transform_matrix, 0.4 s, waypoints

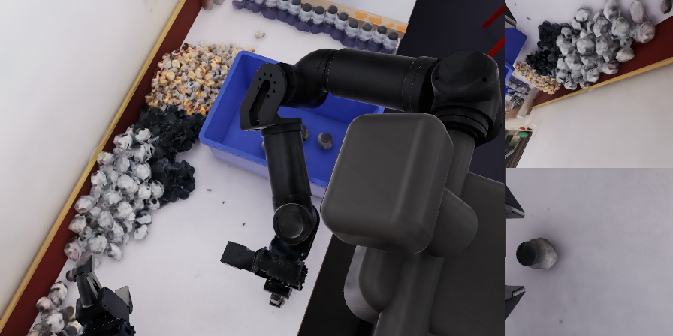R 146 59 74, -13 0 -99, -1 -100 0, 68. L 472 184 303, 50 -72 -48, 49 -23 84, 105. Camera 166 212 1195, 13 -33 -93, -93 -37 0
right matrix: 0.992 -0.006 -0.128 0.146 -0.005 -1.000 0.004 0.059 -0.128 -0.003 -0.992 0.074; gripper: 0.068
left matrix: 0.718 0.489 0.495 0.472 0.653 -0.230 -0.721 0.184 -0.239 0.842 -0.484 0.303; gripper: 0.105

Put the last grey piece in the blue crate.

right matrix: 0.992 -0.002 -0.128 0.146 -0.001 -1.000 0.005 0.057 -0.128 -0.005 -0.992 0.028
left matrix: 0.719 0.489 0.494 0.472 0.653 -0.231 -0.721 0.184 -0.239 0.841 -0.485 0.303
